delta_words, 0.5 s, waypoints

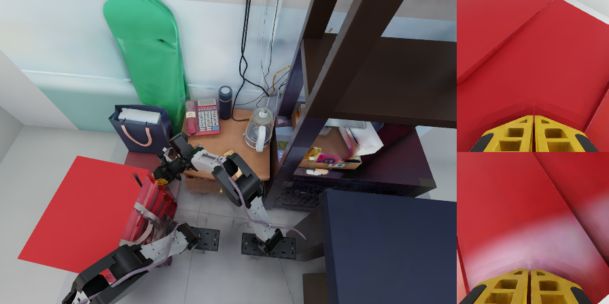R -271 871 334, -82 33 -47, 42 90 -10, 0. L -442 857 6, -46 43 78, -61 -79 8, 0. Camera 986, 2 88 47, 100 -2 0

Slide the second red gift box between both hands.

R up 10 near 41 tipnear 2 ccw 4 L left 12 away 10 tipnear 1 cw 5
